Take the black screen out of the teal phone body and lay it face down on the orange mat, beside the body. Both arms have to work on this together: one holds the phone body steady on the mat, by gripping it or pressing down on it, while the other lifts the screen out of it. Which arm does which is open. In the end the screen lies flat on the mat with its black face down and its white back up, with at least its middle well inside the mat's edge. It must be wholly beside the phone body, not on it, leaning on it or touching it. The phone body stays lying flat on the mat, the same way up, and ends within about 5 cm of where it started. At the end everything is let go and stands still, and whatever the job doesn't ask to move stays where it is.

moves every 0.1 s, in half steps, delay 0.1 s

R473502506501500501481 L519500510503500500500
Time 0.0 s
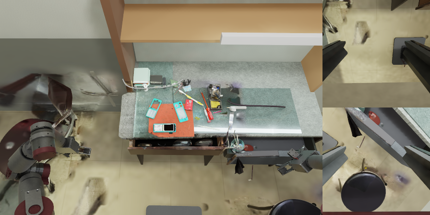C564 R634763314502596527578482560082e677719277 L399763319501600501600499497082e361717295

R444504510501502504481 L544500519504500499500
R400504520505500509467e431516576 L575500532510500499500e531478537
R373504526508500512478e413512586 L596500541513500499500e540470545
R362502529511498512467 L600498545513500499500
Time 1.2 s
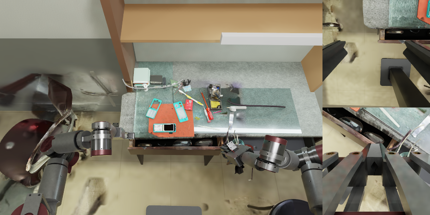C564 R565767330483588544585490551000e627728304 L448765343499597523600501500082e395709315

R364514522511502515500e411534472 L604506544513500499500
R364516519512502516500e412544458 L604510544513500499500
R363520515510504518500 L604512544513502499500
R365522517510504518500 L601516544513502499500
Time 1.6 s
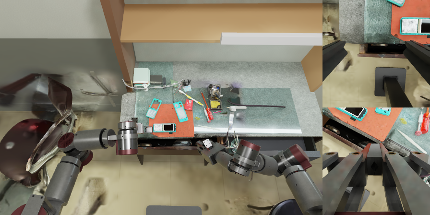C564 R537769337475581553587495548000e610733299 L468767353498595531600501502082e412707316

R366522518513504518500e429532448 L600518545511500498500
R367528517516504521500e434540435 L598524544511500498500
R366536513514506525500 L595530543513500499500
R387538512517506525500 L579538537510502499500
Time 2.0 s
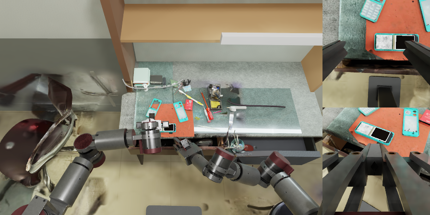C564 R509773343466570563590504544000e597739290 L486772363498592539600501503082e428705314

R406538509520506525500 L562542530507502499500
R440536502516504521500 L536538519
R468532497512502516500 L521532508
R489520497505502509500e502520469 L510518505
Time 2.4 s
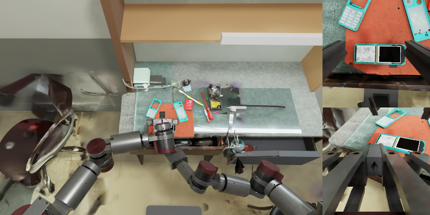C564 R493779346458555572590513542000e592744282 L496779369498590544600501503082e438705310

R497512494e497510481 L507506499
R500506494 L506500497
R499504496 L506500497
R499506496 L506500497
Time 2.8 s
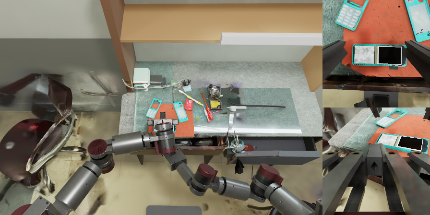C564 R492781346457552574590515541000e593746278 L496781370498590544600501503082e439706309

R499504496 L504502499
hold
hold
hold
R490504522504502504500 L506504500500500500478
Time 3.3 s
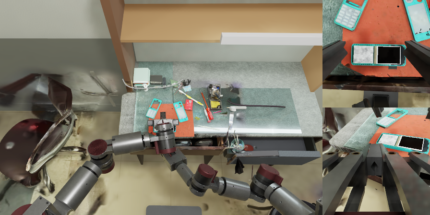C564 R492781346457552574590516541000e593746278 L497781370499590544600501502082e439706309

R479504546509504510500 L510510502497502500478
R471508558513506515500 L514514501497504500484
R467512562515506516500 L514516501
R470520548512502511500 L514516501497502500500
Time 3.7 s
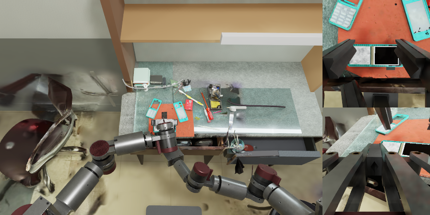C564 R488783355456543579590522538000e591746277 L499783371499590543600500501060e441706308

R477526537509502508500 L513518499e514488495
R486524518505502503500e476502473 L513516499e513488496
R493520501e487506474 L510514502
R499520493 L510516499
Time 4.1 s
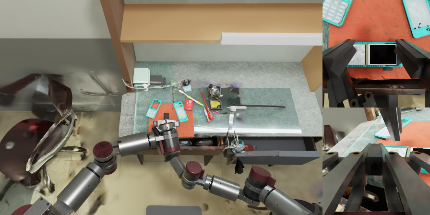C564 R484788362456536582589523538000e586744274 L501787370499591542600501500060e444705307

R502516496 L510520499
R503510497 L510518499
R503508497 L509514498
R501508499 L506508497e503492500
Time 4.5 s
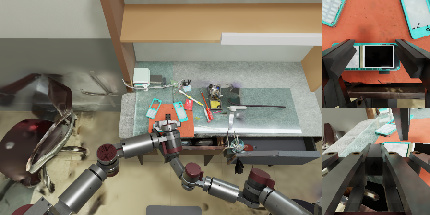C564 R484789362455536582589523539000e585745273 L503790371500591542600500500060e447705305

R501504499 Le498492504
R501504499
R500504497
R500504497
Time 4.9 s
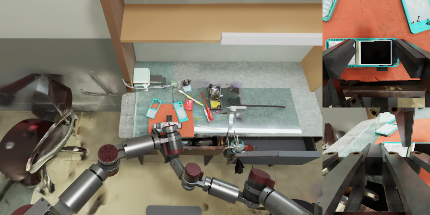C564 R484789362455535582589523539000e585745273 L504792369500591541600501499060e448705304

R501504499
R501504499
R501504499
R501504499
R500504497
R499504499
R501504499
R501504499
R501504499
R501506499 L500502500
R501508499 L499504501
R501506499 L499504501
R501506499 L500504503
R500504497 L501504501
R500504497
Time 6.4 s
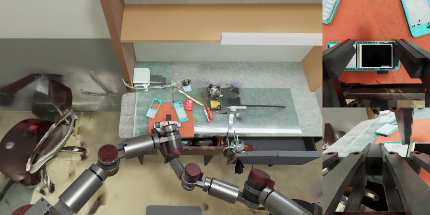C564 R484789362455535582589523539000e585745272 L504792371500591542600500500060e448705304

R501504499 L506502497e504486502
R501506499e502506490 L510502499e511484498
R500506497e502506487 L508496503
R502506496 L508498500
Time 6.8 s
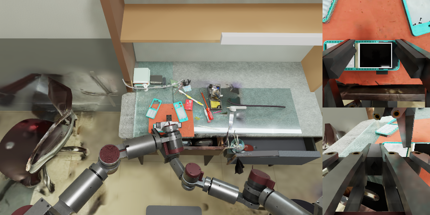C564 R484789362455535582589523539000e585745272 L504793371499591541600501500060e450703304

R503506497 L507500499
R501506499 L504500499
R501504499
R500504497
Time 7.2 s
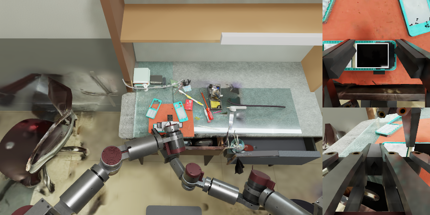C564 R484789362455535582589523539000e585745271 L505793371499591541600501500060e451703302

R501506499
R501506499
R501506499
R501504499
R501504499
R501506499
R500506497
R500504497
R503504497
R501506499 L496500498
R501506499 L492500497
R501504499 L493500498
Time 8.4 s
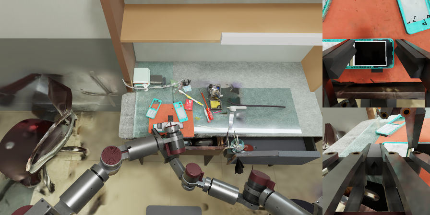C564 R484789361455535582589523539000e585746271 L506793370500591541600500499060e451703303

R501504499 L492500500
R500506497 L497502500
R500506497 L497504503
R501504499 Le498490504
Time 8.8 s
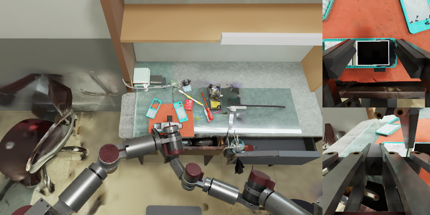C564 R484789361455535582589523539000e585745271 L505792370500591542600500500060e449703304

R501506499 Le498490504
R501506499
R501504499
R501504499
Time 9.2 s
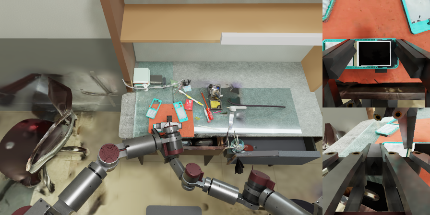C564 R484789361455535582589523539000e585745271 L505793370500591542600501500060e449702304

R500506497
R500506497
R501504499
R503504497
R500504497
R500506497
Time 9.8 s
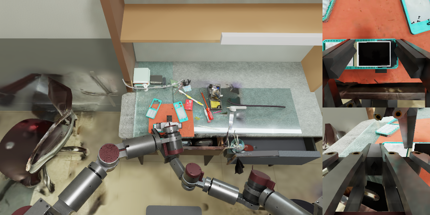C564 R484789361455535582589523539000e585746271 L505793370500591542600501500060e449702304

R501506499
R501506499
R501504499 L503500500
R501504499 L507500502
R501506499 L511500503
R501506499 L514500501
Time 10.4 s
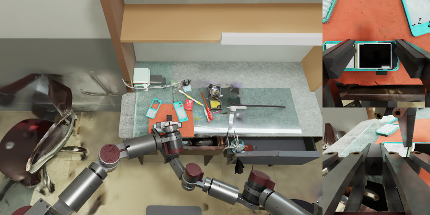C564 R484789361455535582589523539000e585745271 L505793371499591542600501500060e450702304

R501504499 L510500499
R501504499 L504500499
R500504497
R500506497
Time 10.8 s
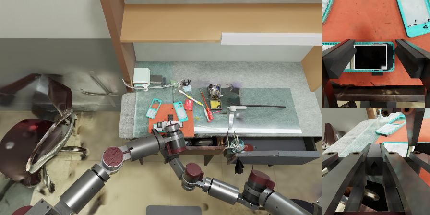C564 R484789361455535582589523539000e585745271 L506792371499591542600500500060e453702302

R501506499
R501504499
R501504499
R501506499
R501506499
R500504497
R501504499
R501506499
R501506499
R500504497 L495498497
R501504499 L489498494
R501504499 L486500496
R501504499 L487500498
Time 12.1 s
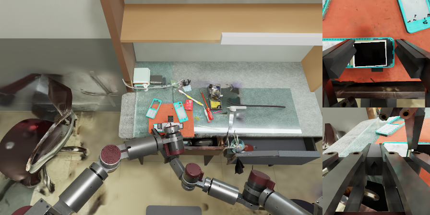C564 R484789361455535582589523539000e585745271 L506793369500591541600500499060e450702304

R500506497 L493504498
R500506497 L496508501
R501504499 L504506502
R501504499 L510502502e518490490
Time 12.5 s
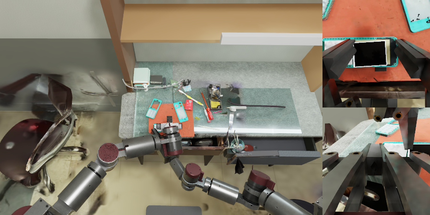C564 R484789361455535582589523539000e585745271 L505793370500591542600500500060e449702305

R501506499 L511502501e521490487
R501506499 L511500503
R501504499 L510500499
R500504497 L506500497
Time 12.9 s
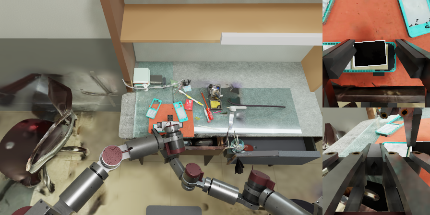C564 R484789361455535582589523539000e585745271 L506793371499591542600501500060e452701303

R501504499
R501506499
R500506497
R500504497
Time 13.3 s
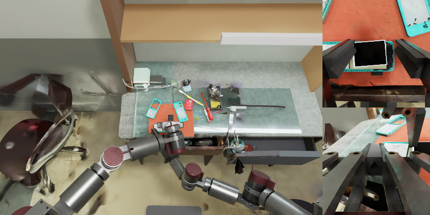C564 R484789361455535582589523539000e585745271 L506793371500591542600500500060e453701302

R501504499
R501506499
R501506499
R501504499
R501504499
R500506497
R500504497
R501504499 L500494500
R501506499 L500488500
R501506499 L491488502
R500504497 L484492501
R501504499 L481498503
R501506499 L486502502
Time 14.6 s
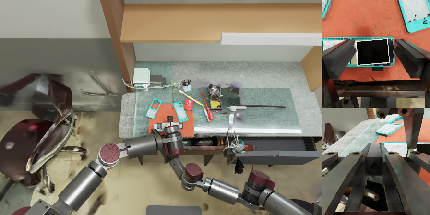C564 R484789361455535582589523539000e585745271 L506792369500591541600500500060e450700305

R501506499 L493506501
R501504499 L497510503
R501504499 L499508501e501494501
R500506497 L499506501e501492501
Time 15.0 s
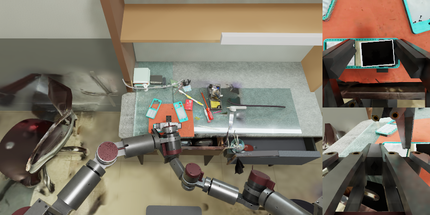C564 R484789361455535582589523539000e585745271 L504793370500591542600500500060e448700306

R503506497
R501504499
R501504499
R500506497
R501506499
R501504499
R501506499
R500504497
R500504497
R501506499
R501504499
R501504499
R500506497
R500506497 L506502500
R501504499 L510502502
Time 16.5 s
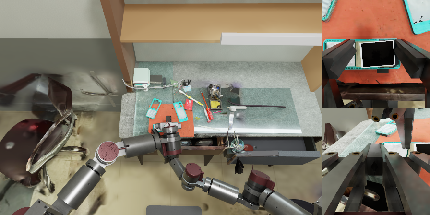C564 R484789361455535582589523539000e585745271 L504793370499591542600501500061e449699306

R501504499 L511502503
R501504499 L510502505
R501506499 L508502503
R501506499 L506502500
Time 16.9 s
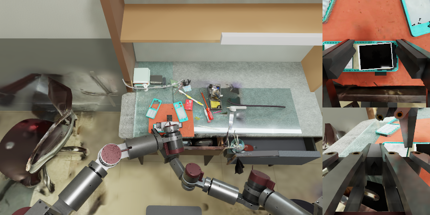C564 R484789361455535582589523539000e585745271 L505793371499591542600501500062e451699304

R500504497
R500504497
R501504499
R501504499 L501500501500502500507
R501506499
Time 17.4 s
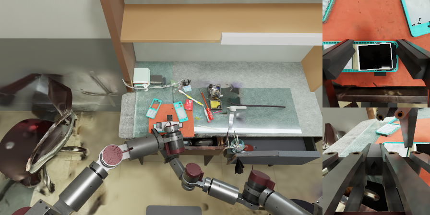C564 R484789361455535582589523539000e585745271 L505793371499591542600501500063e452700303

R500506497
R500504497
R501504499
R501506499
R501506499
R501504499
R501504499 L501498499
R500506497 L501496499
R501506499 L500496503501500499490
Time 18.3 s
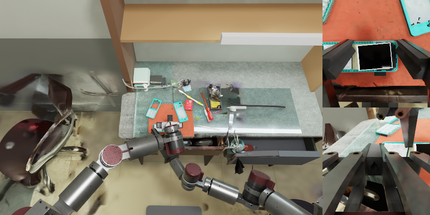C564 R484789361455535582589523539000e585745271 L505793371499591542600501499063e452700303

R501504499 L500496503
R503504497 L500498503500500500487
R503506497 L501498501500500500489
R500506497 L501500501500500500491
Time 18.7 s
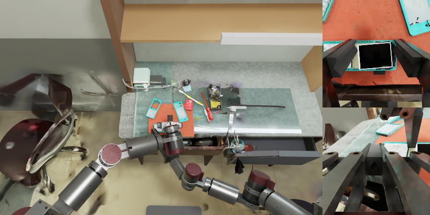C564 R484789361455535582589523539000e585746271 L506793370500591542600501499055e451699304

R500504497 L499498501500500500495e509498495
R501504499 L499496496500500500495
R501506499 L499496501500500500495e506498497
R500504497 L498498504500498500505e507500493
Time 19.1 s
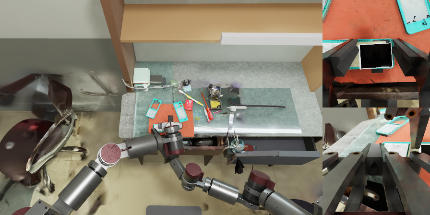C564 R484789361455535582589523539000e585746271 L506793370500591542600500499053e451699304

R501504499
R501506499
R501506499
R500504497
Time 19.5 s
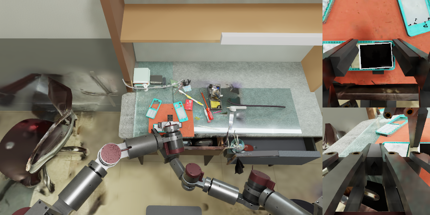C564 R484789361455535582589523539000e585746271 L506792370500591542600500500053e451699304

R501504499
R501504499
R501504499 L500496500
R501506499 L500490500
R500506497 L500480503
R500504497 L500472506
R501504499 L501462510
R501506499 L501456513
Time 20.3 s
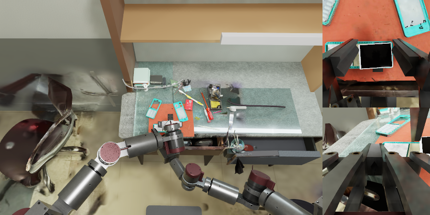C564 R484789361455535582589523539000e585746271 L506788370500591541600500499053e451696305

R501488499 L499454511501498499500
R501468499 L498454510500494497500
R506472492503494492500 L494448508499486493500
R511478488511490482500 L494444505499480490500
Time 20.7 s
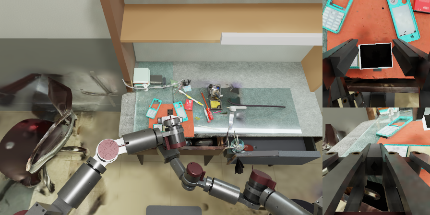C564 R484786360455536582589522540000e586746272 L506779372500591541600499503053e450691306

R521474484523482466514 L491442505499478490500
R524466479534472451506 L490444504499476487500
R532464485547468442505 L489446502499474487500e482458513
R533460489556462436500 L487448504499474490500e487458509
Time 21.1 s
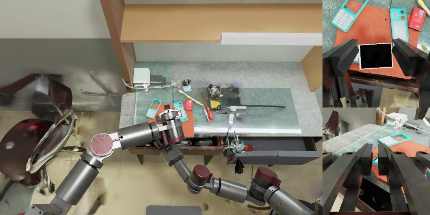C564 R487780356452533581582485555006e595748275 L504768372501592540597490521052e447685309

R534458499562462437505e575510524 L489450502501474489500
R535458509567464440505e580508520 L492452500499474487500
R535468509568468441509 L489452499499476487500
R530468513573468440507 L489454499499474487500
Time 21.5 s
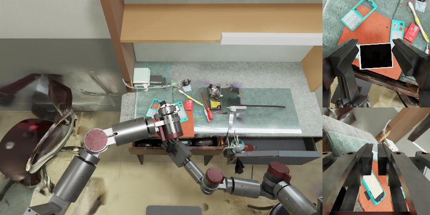C564 R493772354442520579545427551008e609749282 L502759372501592540590482539052e444678310

R527466518577472442510e561492520 L487456501498474489500
R526468523581476444506e555506496 L490456498498474489500
R524476518581482446510 L490458498499474487500
R523476520582486448507 L490458498499474487500
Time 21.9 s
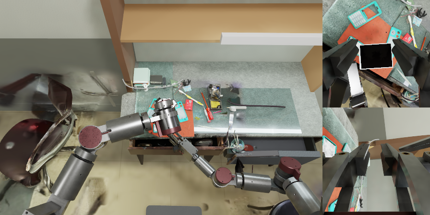C564 R497764357431502572499400502019e621747286 L499750372501592539579475557052e441673311

R517474519585490448512 L490464498499478490500
R517476519586494449509 L490468498500482492500
R515474519589498452515 L493478498499488493500
R510474520590502454510 L497484500499492496500
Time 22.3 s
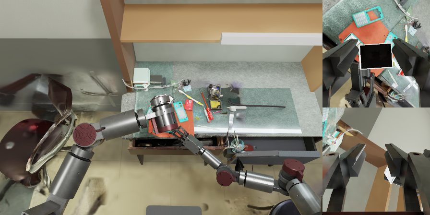C564 R501758362425485564466425443033e624749284 L497743371502592539567470568052e439669312

R503468519593506454519 L499492501
R498462518594508458514
R491462514586512461527
R483464508577516463520
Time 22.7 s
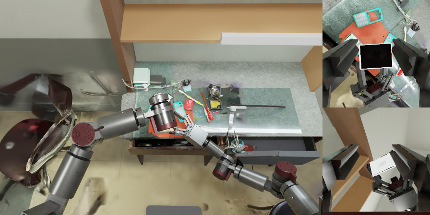C564 R504752367421471553447491416056e617750282 L497741371502592538565470570052e438668312

R487472506554514473512
R487480501536512481500
R493490501516506491500e488504489
Re491504490
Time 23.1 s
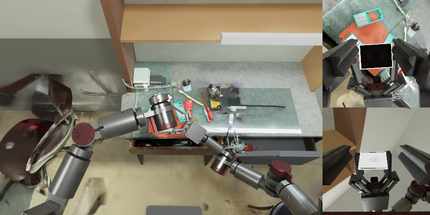C564 R501746368420466549441531425071e612749283 L497741371502592538565470570052e438668312

hold
hold
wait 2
R500492500503500503500
R499484501503500506500
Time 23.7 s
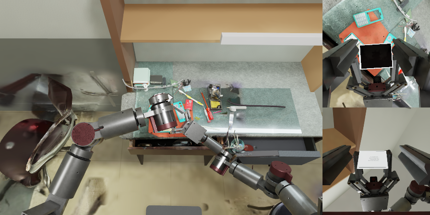C564 R501746368420466549441532426071e610749282 L497741371502592538565470570052e438668312

R494478500504498507500
R494474500504498507500
R493478498
R496484498e485504486
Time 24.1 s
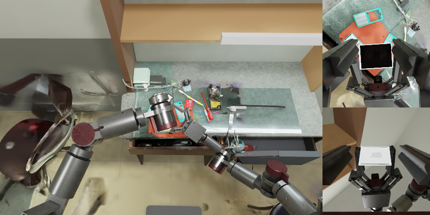C564 R501743369421462548440531426071e607748282 L497741371502592538565470570052e438668312

R500492500e485504486
hold
hold
hold
